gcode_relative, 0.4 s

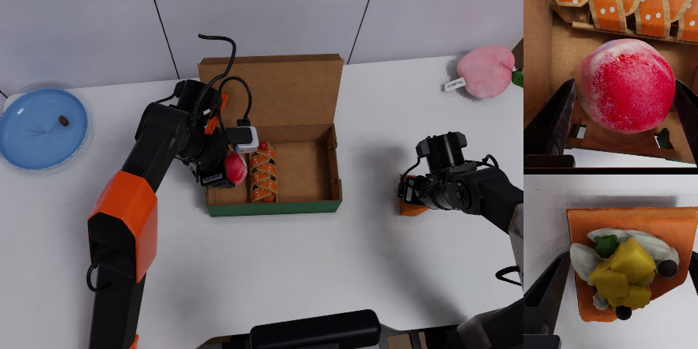R 299 -308 22, 28 -7 -96, -24 -97 0, 91. L 388 81 64, 3 -37 -93, -100 -7 0, 74. Camera 74 50 870, 34 -4 -94, -11 -99 0

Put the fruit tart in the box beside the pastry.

T1 G91 G1 X0.0 Y0.0 Z0.0 A0.0 B0.0 C0.0 S91.3
T2 G91 G1 X-0.2 Y-0.2 Z-10.0 A2.2 B-0.1 C0.2 S64.3
